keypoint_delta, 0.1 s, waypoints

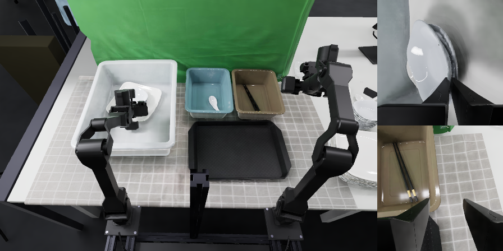R 445 631 599, 9 85 52, 99 -1 -15, 38. L -274 804 665, -5 62 78, 3 78 -62, 1. Camera 863, 0 82 57, 100 0 0

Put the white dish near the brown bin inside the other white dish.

R500501501495500500504500498 L499503500502496503502503497
